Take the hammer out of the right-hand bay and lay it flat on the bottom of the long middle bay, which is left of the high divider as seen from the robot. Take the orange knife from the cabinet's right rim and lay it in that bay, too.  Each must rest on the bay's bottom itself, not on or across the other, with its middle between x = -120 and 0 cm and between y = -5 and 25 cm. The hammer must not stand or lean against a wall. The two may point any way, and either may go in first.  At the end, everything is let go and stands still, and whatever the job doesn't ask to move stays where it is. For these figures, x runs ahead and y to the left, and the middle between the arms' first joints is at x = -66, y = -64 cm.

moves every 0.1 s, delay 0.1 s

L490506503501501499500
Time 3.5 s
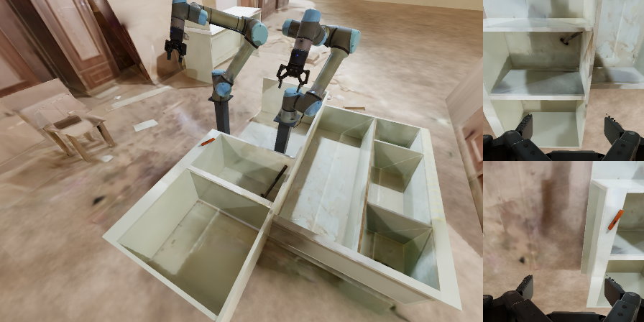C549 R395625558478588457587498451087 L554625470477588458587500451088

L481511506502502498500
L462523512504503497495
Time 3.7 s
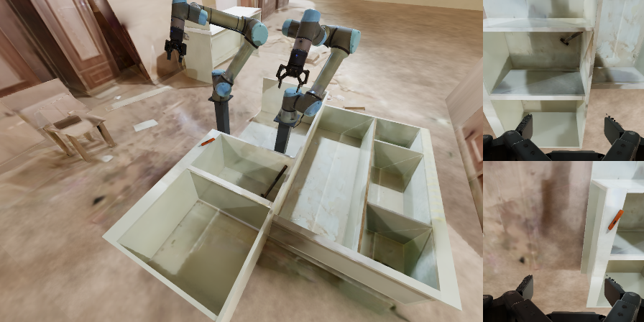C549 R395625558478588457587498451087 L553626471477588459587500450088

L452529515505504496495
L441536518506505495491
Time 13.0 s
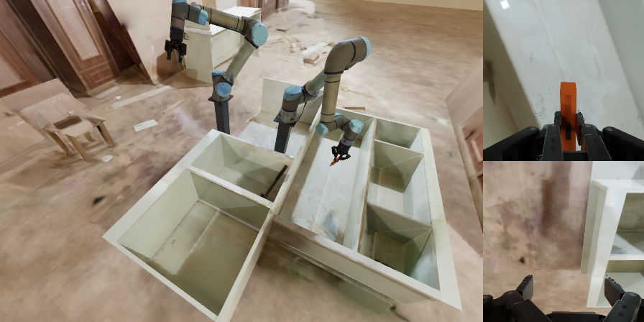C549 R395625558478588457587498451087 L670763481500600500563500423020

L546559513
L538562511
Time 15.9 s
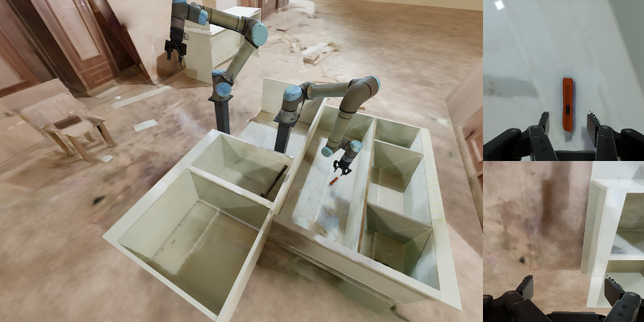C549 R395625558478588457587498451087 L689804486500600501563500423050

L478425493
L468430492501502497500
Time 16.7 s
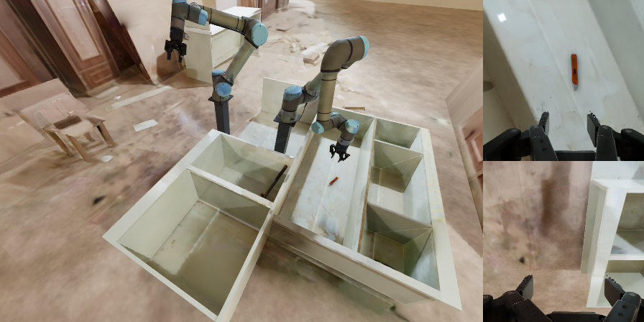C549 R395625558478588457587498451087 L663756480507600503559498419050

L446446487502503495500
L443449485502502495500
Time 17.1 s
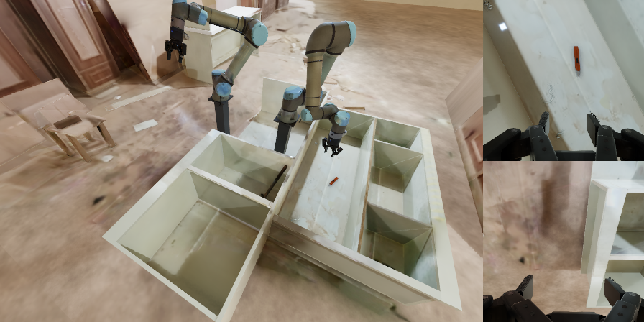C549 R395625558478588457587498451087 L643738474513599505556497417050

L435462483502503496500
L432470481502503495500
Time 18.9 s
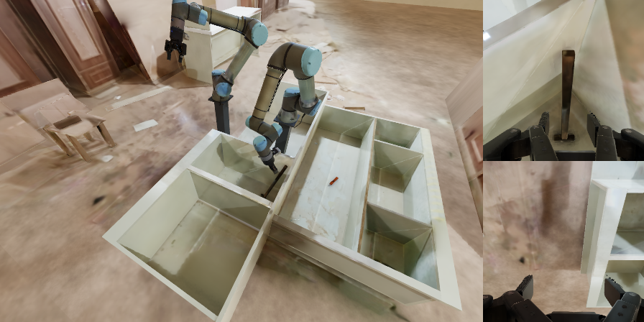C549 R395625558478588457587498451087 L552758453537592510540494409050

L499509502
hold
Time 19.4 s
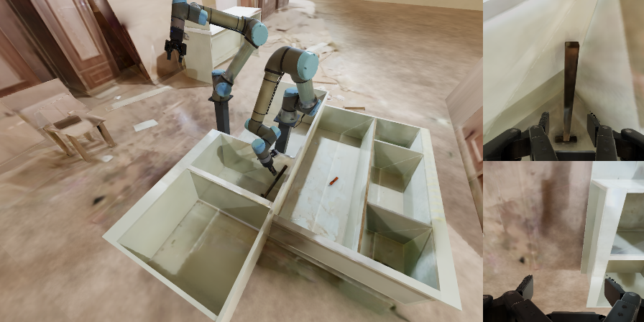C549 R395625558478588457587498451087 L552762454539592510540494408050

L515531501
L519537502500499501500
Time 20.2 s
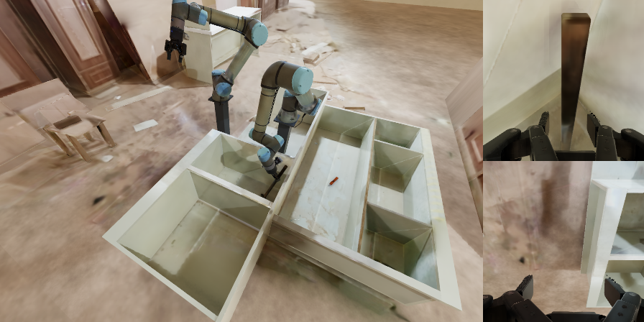C549 R395625558478588457587498451087 L560781455538592510540494409050

L506513502500500500488
L505512501500500500492
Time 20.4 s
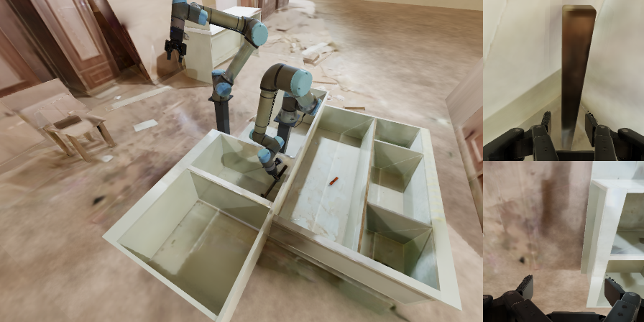C549 R395625558478588457587498451087 L561783455538592510540493409045

L504507501500500500460
L502503501500500500462
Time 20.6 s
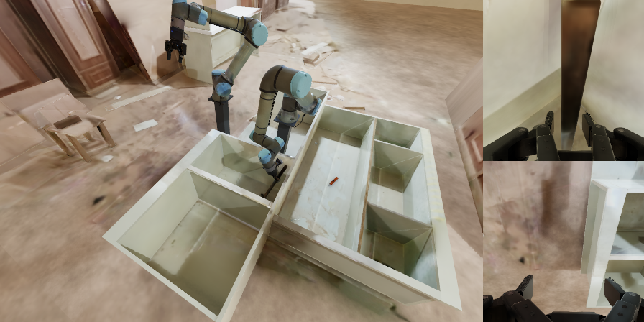C549 R395625558478588457587498451087 L562785455538592510540494409038

L500499500500500500462
L500498500500500500475
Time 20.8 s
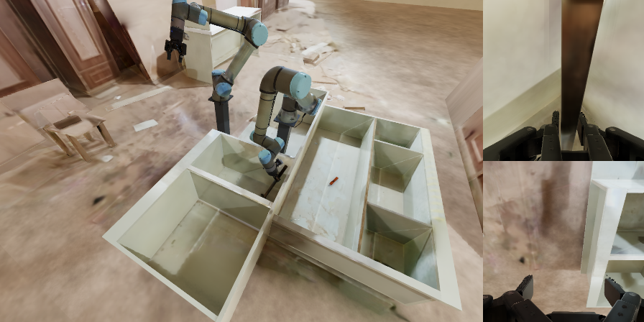C549 R395625558478588457587498451087 L562786455538592510540493409023

L500498500500500500480
L500499499500500500480
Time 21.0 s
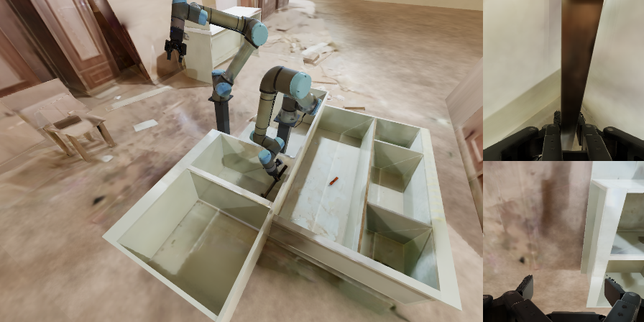C549 R395625558478588457587498451087 L562785455538592510540494409021

L500499500500500500480
hold
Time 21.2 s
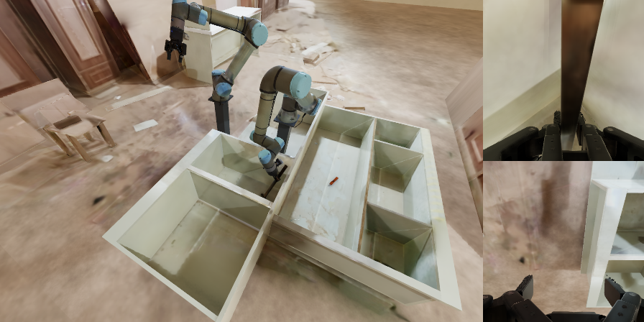C549 R395625558478588457587498451087 L562785455538592510540493409021

hold
hold
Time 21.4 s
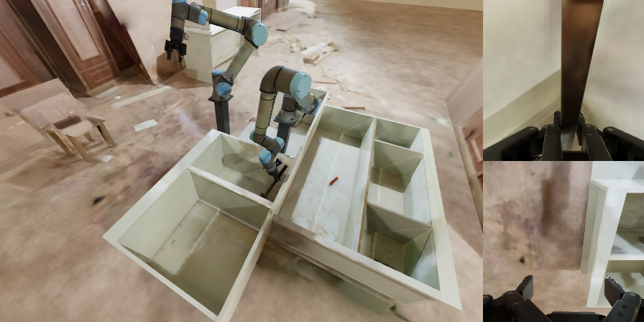C549 R395625558478588457587498451087 L562785455538592510540494409021

hold
L495490497
L491479494
L485460490498498503490
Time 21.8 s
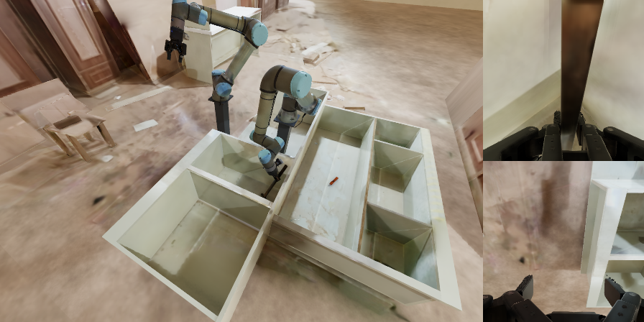C549 R395625558478588457587498451087 L561783455538592510540493409021

L484449488496497505490
L487441486492492510490
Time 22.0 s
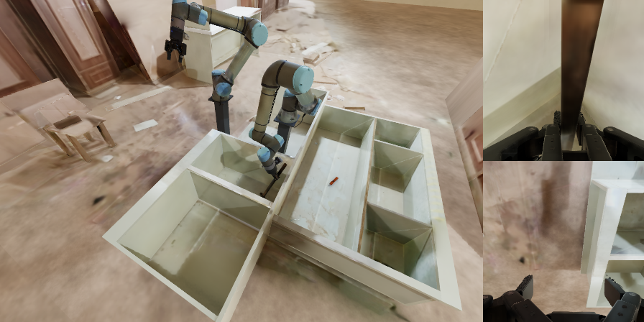C549 R395625558478588457587498451087 L559776453536593510541493409021

L493440486490489513490
L498442487487487517490
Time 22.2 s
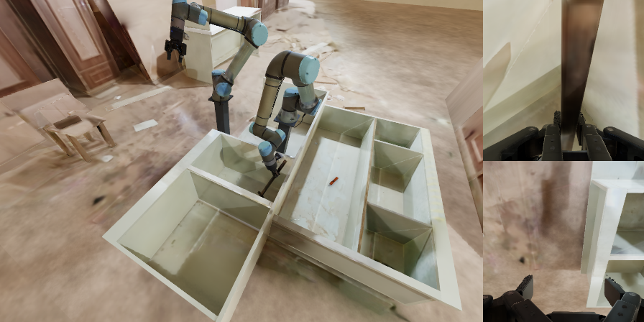C549 R395625558478588457587498451087 L556765450530595506546491412021

L498444488486487517490
L501448487486487517490
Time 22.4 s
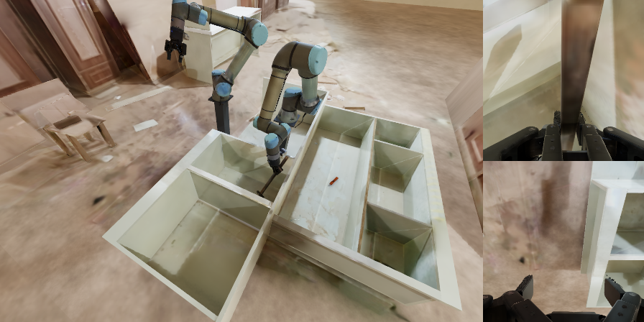C549 R395625558478588457587498451087 L556755448520598500554489417021

L502450486487486517490
L504453485487486517490
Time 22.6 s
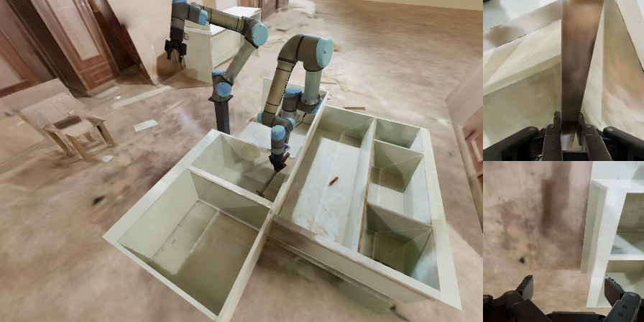C549 R395625558478588457587498451087 L556745446510599493562489422021

L504455485486486517490
L505457484486487517490
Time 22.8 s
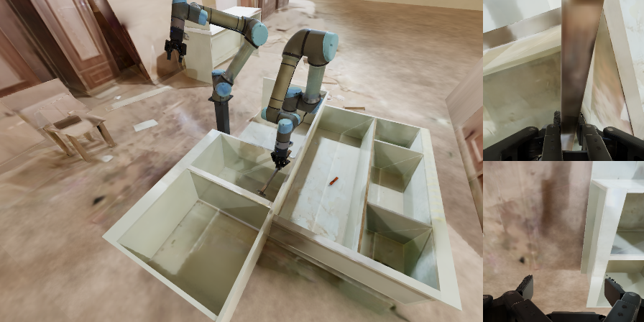C549 R395625558478588457587498451087 L557737443500599485570490429021

L507459483486487517490
L507461483487487517490
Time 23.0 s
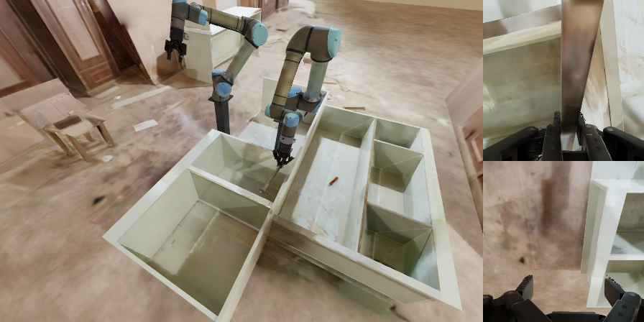C549 R395625558478588457587498451087 L557729440491597476576491436021

L508463483487486517490
L506470486489489514490
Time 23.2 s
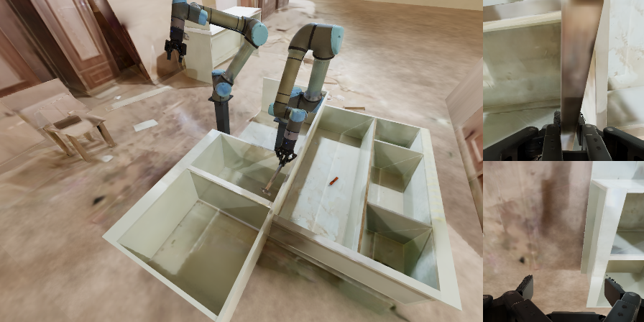C549 R395625558478588457587498451087 L559722437483593467582495443021

L506476489491491511490
L503488494496496505490
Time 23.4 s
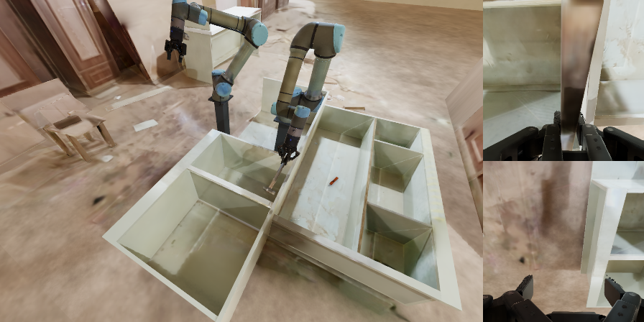C549 R395625558478588457587498451087 L560717434478589459586498449021

L502495498498498502490
hold
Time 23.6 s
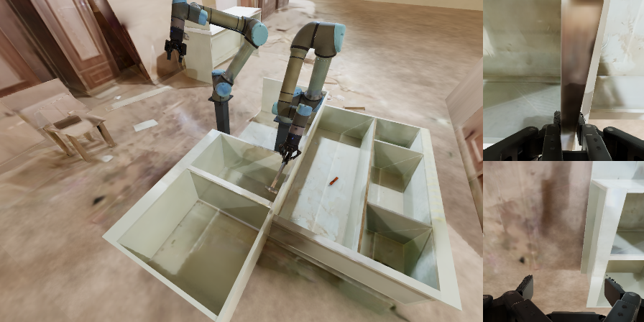C549 R395625558478588457587498451087 L561715433476587456588500452021

hold
hold
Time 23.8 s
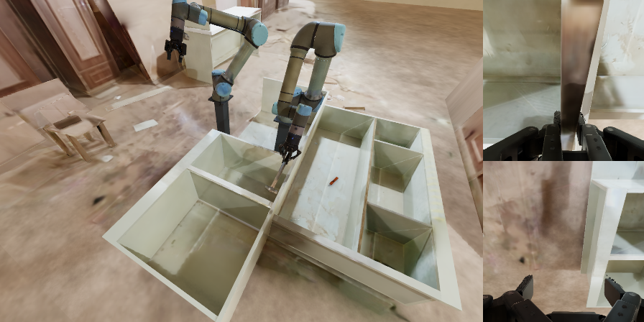C549 R395625558478588457587498451087 L561715433476587456588499452021

hold
L511501496
L523502493
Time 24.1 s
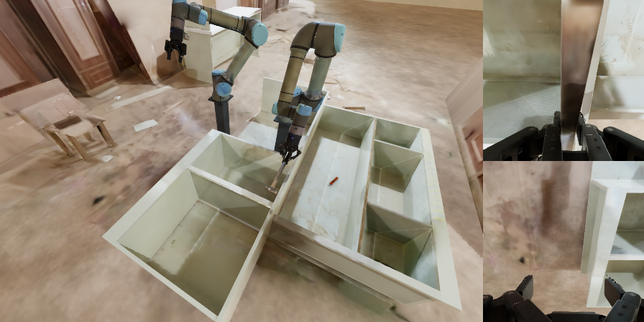C549 R395625558478588457587498451087 L561715433476587456588500452021

L546507487499500501490
L559512485498500502490
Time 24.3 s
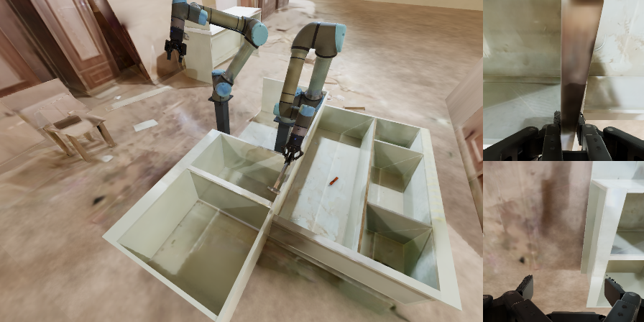C549 R395625558478588457587498451087 L566715432476587456588500452021

L571519483497500502490
L571523484497500501490
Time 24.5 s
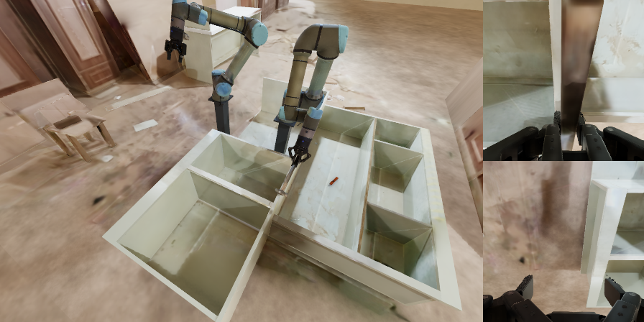C549 R395625558478588457587498451087 L577718429475586455588500452021

L571530487498500501490
L569534489498500501490
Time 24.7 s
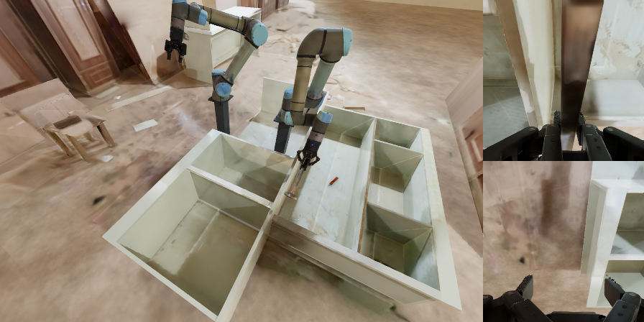C549 R395625558478588457587498451087 L590722426475585453588500452021

L566540492498500502490
L563544493497500501490
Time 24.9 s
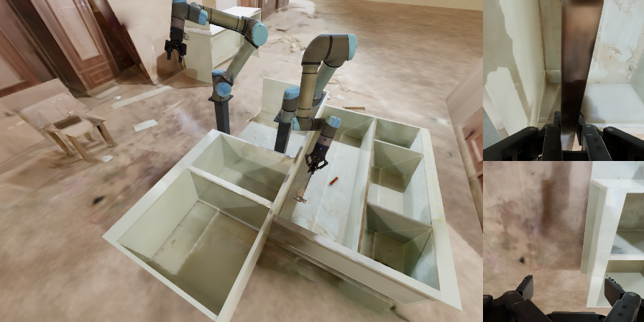C549 R395625558478588457587498451087 L602728425474584452588500452021

L559550496497500501490
L557553498497500501490
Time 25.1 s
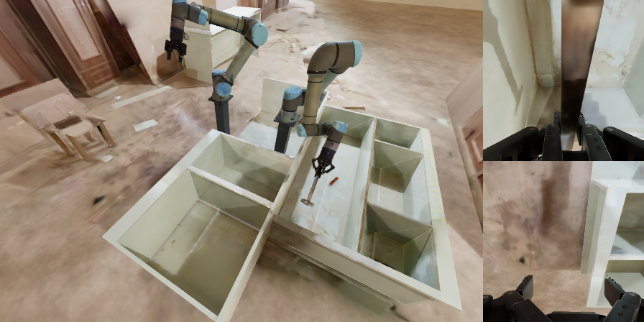C549 R395625558478588457587498451087 L613736423473583451588500452021

L554556500
L553557500498500502490
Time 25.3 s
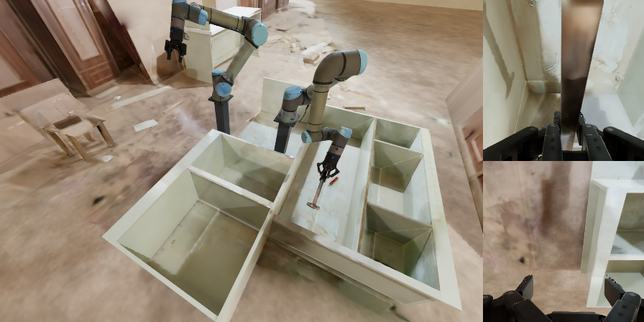C549 R395625558478588457587498451087 L624746423473582449588500452021

L551558501498500501490
L551559502497500502490
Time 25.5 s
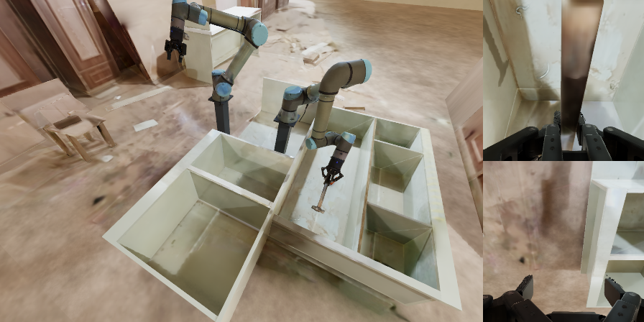C549 R395625558478588457587498451087 L633756423472581449588500452021

L547560502
L545561502498500501490
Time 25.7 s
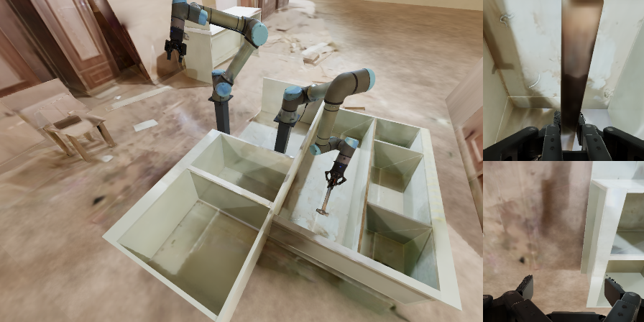C549 R395625558478588457587498451087 L642767423471580447588500452021

L537562501
L533564502498500501490
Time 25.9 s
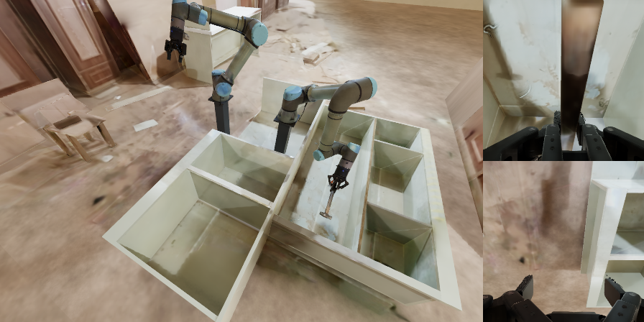C549 R395625558478588457587498451087 L650778423471579446588500452021

L521565501
L515565502
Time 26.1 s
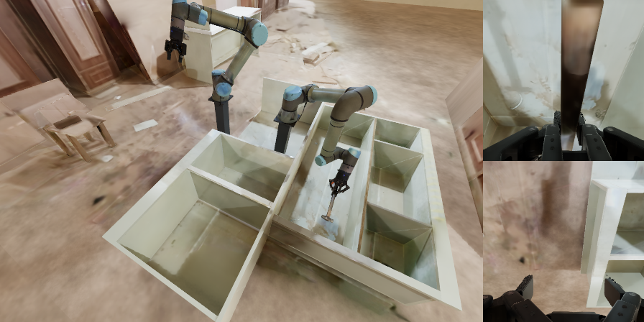C549 R395625558478588457587498451087 L655789423470579446588500452021

L505564501
L503563501
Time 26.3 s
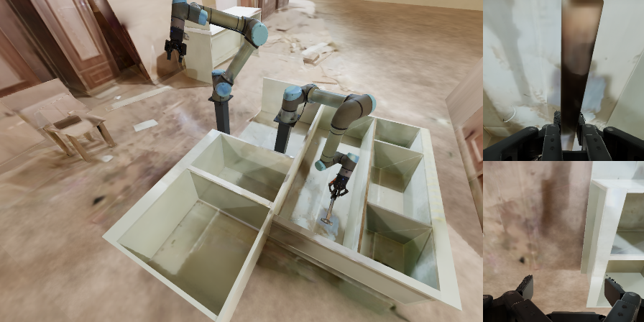C549 R395625558478588457587498451087 L657801424470578445588500452021

L499554501
L499544501
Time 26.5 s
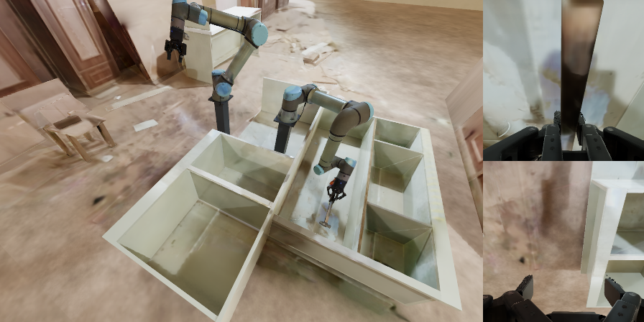C549 R395625558478588457587498451087 L658812424470578445588500452021

L499532501
L500528500
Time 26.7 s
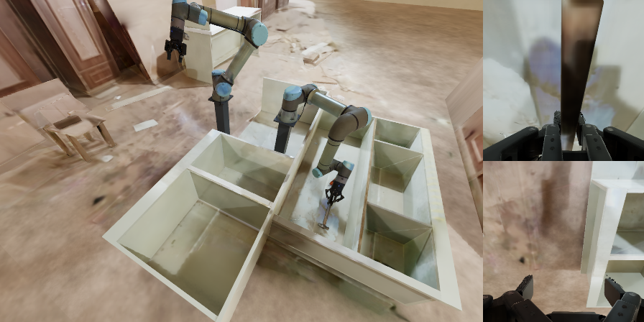C549 R395625558478588457587498451087 L658819424470578445588500452021

L500520500
L500515500
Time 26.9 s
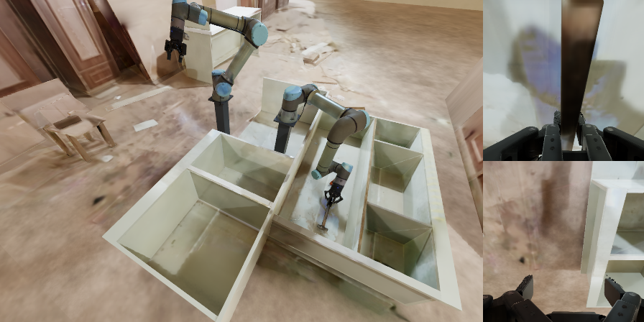C549 R395625558478588457587498451087 L658824424470578445588500452021

L499507501500501500540
L499503501500501500540
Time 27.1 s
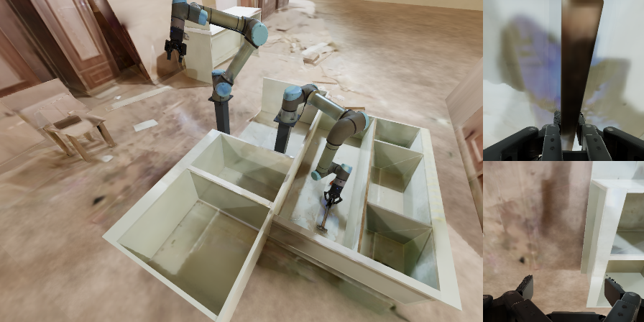C549 R395625558478588457587498451087 L658826424470578445588500452021

L499501500500500500540
L500500500500500500529
